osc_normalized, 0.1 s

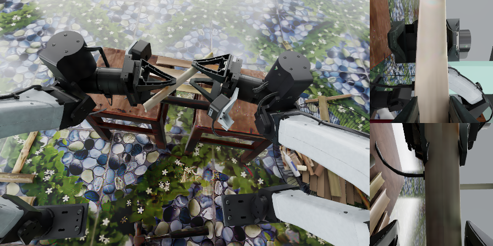R 298 -109 368, 36 93 -2, 5 1 100, 59. L 262 -46 380, -9 -100 0, 2 -1 100, 28. Camera 29 -47 714, 39 -8 -92, -6 -100 6

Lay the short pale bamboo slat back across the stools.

[0.003, 0.005, -0.001, 0.000, 0.000, 0.000, -0.18, 0.000, 0.000, 0.000, 0.000, 0.000, 0.000, 0.66]
